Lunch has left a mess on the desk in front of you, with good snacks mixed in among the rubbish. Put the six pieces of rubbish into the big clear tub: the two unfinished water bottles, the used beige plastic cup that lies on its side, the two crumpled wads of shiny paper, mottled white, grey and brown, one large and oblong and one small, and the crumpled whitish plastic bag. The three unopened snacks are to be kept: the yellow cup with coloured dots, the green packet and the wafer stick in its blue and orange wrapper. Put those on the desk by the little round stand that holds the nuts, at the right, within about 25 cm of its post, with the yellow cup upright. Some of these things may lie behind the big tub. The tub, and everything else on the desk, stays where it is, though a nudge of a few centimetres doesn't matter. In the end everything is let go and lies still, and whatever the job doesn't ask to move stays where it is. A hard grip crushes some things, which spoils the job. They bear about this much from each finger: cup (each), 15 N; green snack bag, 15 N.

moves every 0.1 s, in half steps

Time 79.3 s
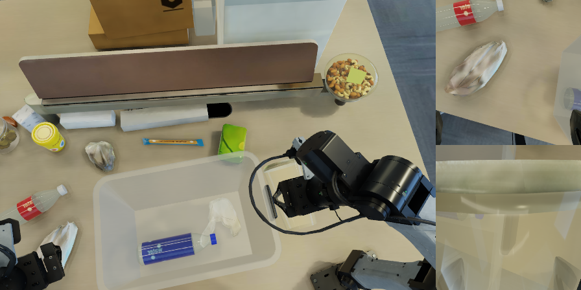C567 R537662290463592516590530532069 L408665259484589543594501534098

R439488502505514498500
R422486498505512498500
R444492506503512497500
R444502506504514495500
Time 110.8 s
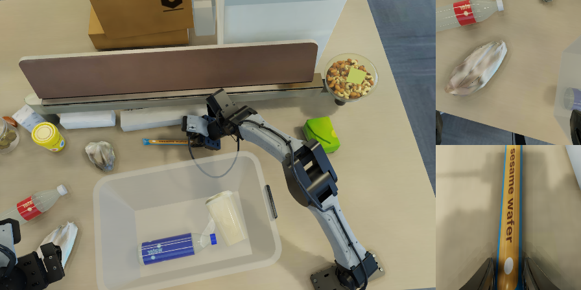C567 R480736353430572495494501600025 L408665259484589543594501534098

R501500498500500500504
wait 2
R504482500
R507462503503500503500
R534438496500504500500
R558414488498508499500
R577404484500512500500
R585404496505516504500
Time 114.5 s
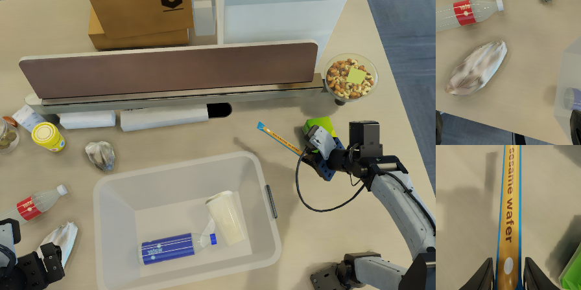C567 R564709330446574539559501580025 L408665259484589543594501534098

R587492475503522499500
R560488482504514500500
R558490482506512500500
R566494478504514501500
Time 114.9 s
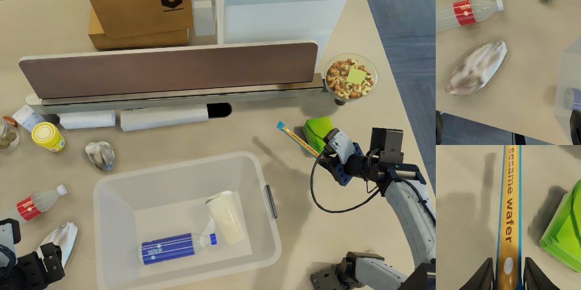C567 R576709327451575545568500573025 L408665259484589543594501534098

R582494476504518501500
R556492483506512502500
R553494484506512500500
R561496481504514501500
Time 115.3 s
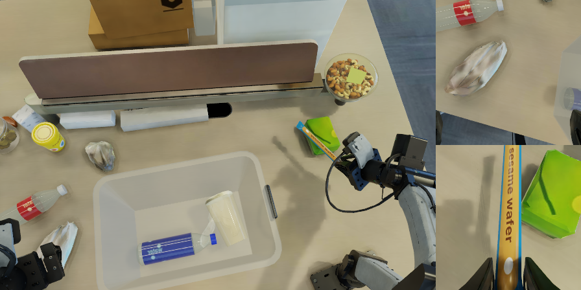C567 R587709325456575549575501566025 L408665259484589543594501534098

R579496479502518501500
R555494485504512501500
R557494492506512500500
R565496493506514502500
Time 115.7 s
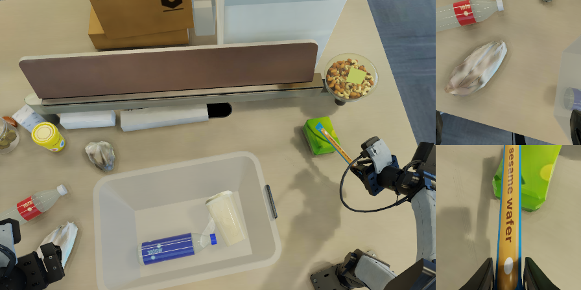C567 R597710322461576553581501559025 L408665259484589543594501534098

R580500492504520501500
R556496498504512501500
R559490503504512500500
R572488508506516500500
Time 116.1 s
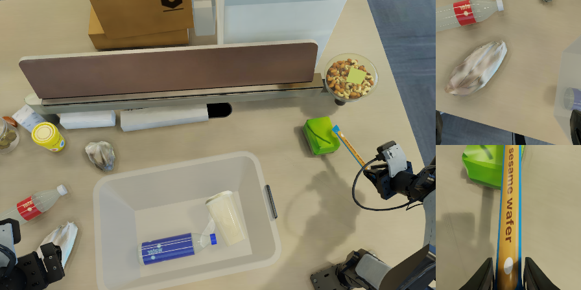C567 R609713320466576555587503549025 L408665259484589543594501534098

R588490510506522500500
R590496517506522500500
R592496529509522499500
R591498531509524499500
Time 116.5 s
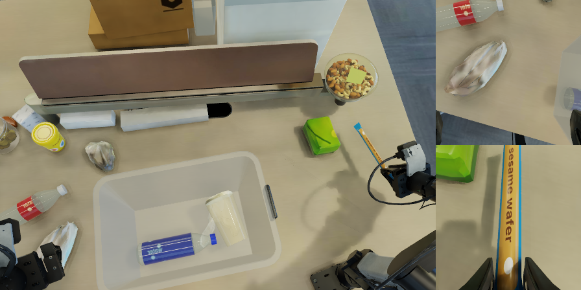C567 R622715322473576559593503538025 L408665259484589543594501534098

R583500540506524500500
R577504551506526502500
R576506559506528502500
R554502538503524503500
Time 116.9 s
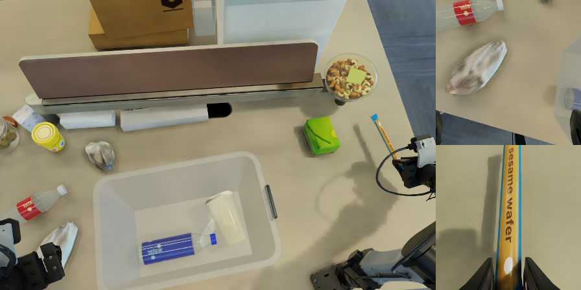C567 R633719330480574564596502528025 L408665259484589543594501534098

R544504542500522504500
R544508560504522501500
R548514576504522501500
R531512555500518504500
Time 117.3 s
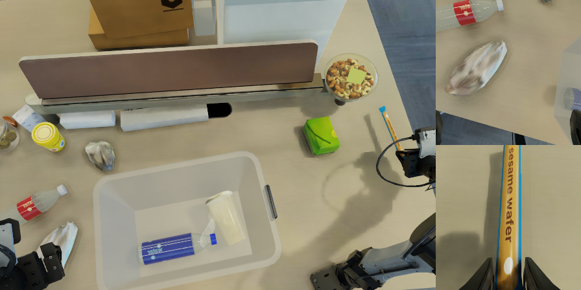C567 R639722338485573566598502520025 L408665259484589543594501534098

R529516554501518503500
R530518563504516501500
R527524570502516501500
R522522554501514503500
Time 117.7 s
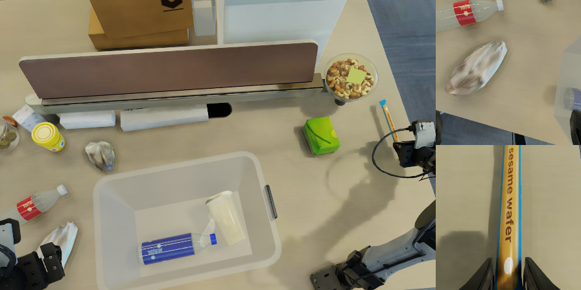C567 R641727347488573568599501516025 L408665259484589543594501534098

R520520542502512501500
R521516536503510499500
R518516532503508499500
R515514527503508499500
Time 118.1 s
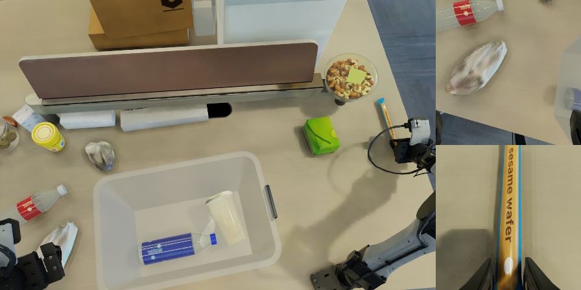C567 R642733352490573568599502513025 L408665259484589543594501534098

R516508525503506499500
R515504523503506499500
R515504523503506497500
R515502523503506497500
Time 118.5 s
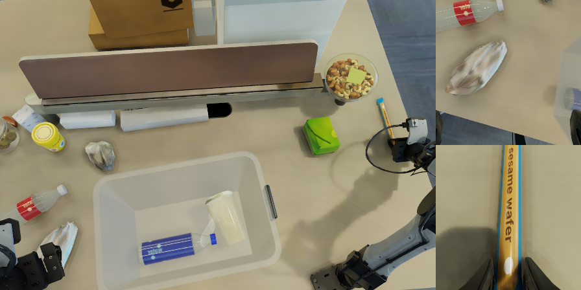C567 R643736354491572568599502512025 L408665259484589543594501534098

R513504522503504497500
R514502520
R513500516
R510498512
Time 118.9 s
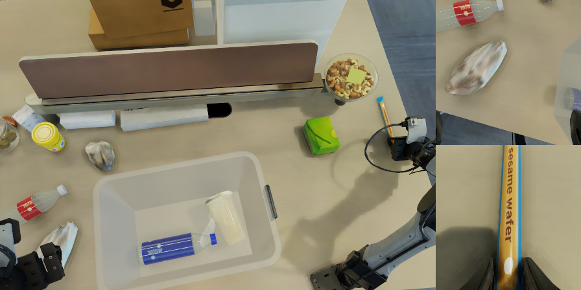C567 R643737355491572569599501512025 L408665259484589543594501534098

R509498510
R509498510
R508498507
R507498505
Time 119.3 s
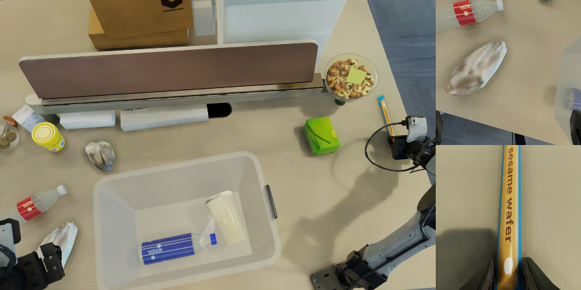C567 R644736356492572569599501511025 L408665259484589543594501534098

R506498502
R504498501
R502498501500502500524
R502498501500500500524
